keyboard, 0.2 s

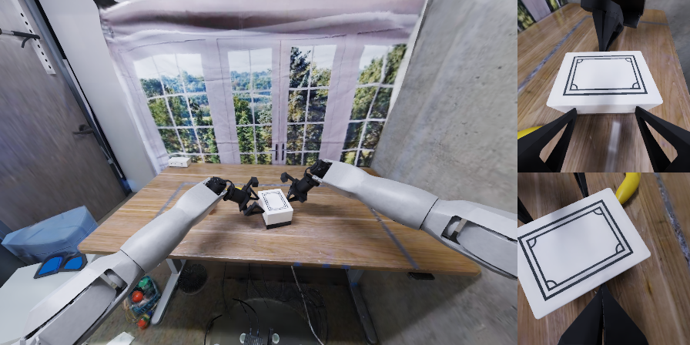R 138 498 593, -52 84 15, 25 -2 97, 0. L 2 494 557, 80 58 18, 22 -1 -98, 89. Base. Camera 574, 0 51 86, 100 0 0

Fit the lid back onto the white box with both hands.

R> a11 f5 s6 k1 q1 j1 L> d5 f7 s3 e1 x1
